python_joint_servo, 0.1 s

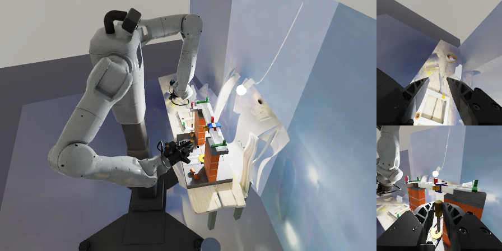R joints -132 -31 74 -107 35 -42 11, 280 -163 253, 71 70 -3, 70 -71 -1, 16. L joints -7 -74 72 -111 23 -40 -67, 194 344 174, -16 75 -64, 77 50 40, 39. Camera 272 -894 1058, -1 73 -69, 100 1 0
right.servo_j([-2.308, -0.543, 1.292, -1.874, 0.605, -0.736, 0.193])
right.gripper.move(0.016)
left.servo_j([-0.116, -1.291, 1.257, -1.945, 0.401, -0.706, -1.164])
left.gripper.move(0.039)

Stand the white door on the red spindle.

right.gripper.move(0.000)
left.servo_j([-0.007, -1.358, 1.313, -1.962, 0.558, -0.707, -1.224])
left.gripper.move(0.040)
